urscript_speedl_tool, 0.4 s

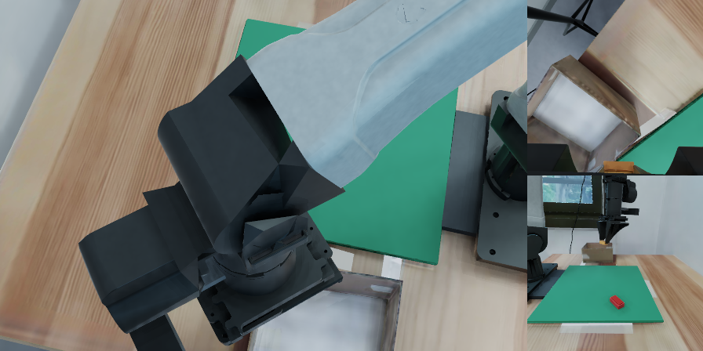R 37 529 167, 5 100 2, -49 0 87, 29. Camera 623, 0 90 43, 100 0 0

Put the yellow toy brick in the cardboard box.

speedl(in_tool([0.001, -0.084, -0.001, -0.01, 0.00, -0.08]), a=5)
rq_move(173)
